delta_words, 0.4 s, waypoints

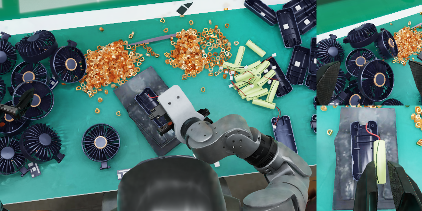R 23 836 166, -38 76 52, 81 -1 59, 14. L -282 725 192, 25 61 75, 96 -4 -28, 82. Camera 905, 0 98 21, 100 0 0

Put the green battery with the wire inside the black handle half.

R left 12 away 1 ccw 2 close 14 L right 0
